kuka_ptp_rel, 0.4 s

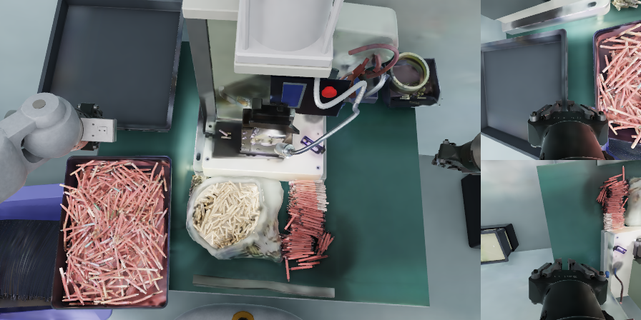R joints -127 -13 79 120 -27 34 -59, 405 -332 200, 25 4 -97, 16 98 8, 14. L joints 23 -21 38 -105 9 38 46, 499 330 70, 43 0 -90, -90 -1 -43, 11. Camera 95 9 1009, 34 2 -94, 6 -100 0

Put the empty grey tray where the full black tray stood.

R: GRIP(13.0)
L: PTP_REL {A1 -3.27, A2 2.98, A3 -7.27, A4 -5.31, A5 2.33, A6 1.59, A7 11.94}
L: GRIP(0.0)
